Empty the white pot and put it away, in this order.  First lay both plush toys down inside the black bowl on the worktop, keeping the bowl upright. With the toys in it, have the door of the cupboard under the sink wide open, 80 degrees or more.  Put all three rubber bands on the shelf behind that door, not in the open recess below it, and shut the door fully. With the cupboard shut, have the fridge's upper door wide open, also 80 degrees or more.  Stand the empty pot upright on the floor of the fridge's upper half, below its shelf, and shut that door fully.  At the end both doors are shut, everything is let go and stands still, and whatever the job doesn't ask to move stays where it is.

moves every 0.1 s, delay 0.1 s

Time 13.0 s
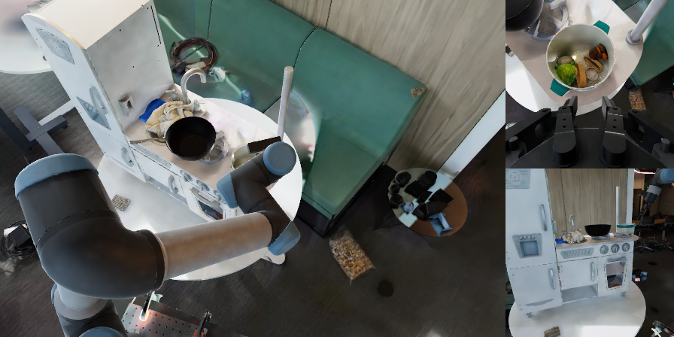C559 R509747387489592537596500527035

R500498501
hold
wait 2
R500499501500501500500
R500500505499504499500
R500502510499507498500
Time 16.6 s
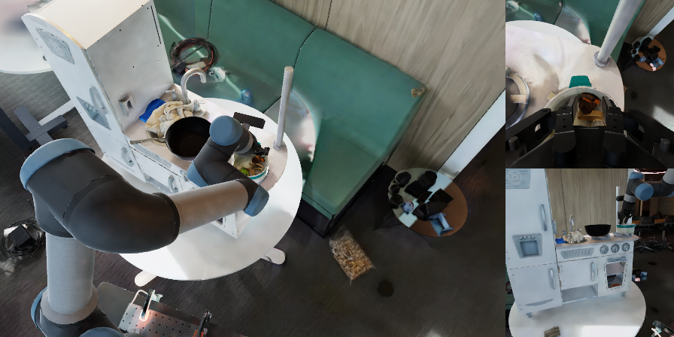C559 R505753414528588537591488460035

R499515499500501500500
R499519499
R499518499500502500500
R499515499
R499511499
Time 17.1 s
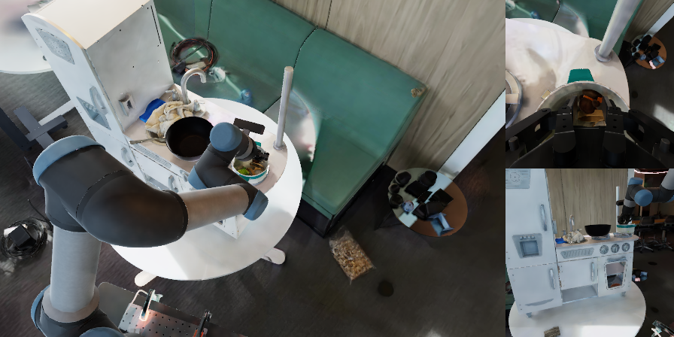C559 R505760414529588537590488459035

R499509500
R499508499
R499508499
R499505499
R499503500
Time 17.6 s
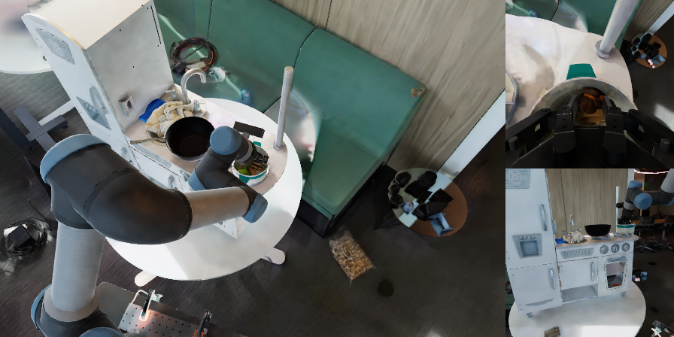C559 R505763414529588537590488458035

hold
hold
R500501499500500500483
R500501500500500500483
R500500500500500500485
